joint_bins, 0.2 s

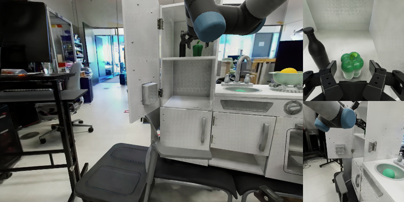R joints -183 -55 82 -172 -120 20, 823 -28 208, 68 -54 -51, -62 -79 0, 64. Camera 204 405 133, 92 -30 -25, -31 -95 -2

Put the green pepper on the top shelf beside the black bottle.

135 114 138 135 122 133 191
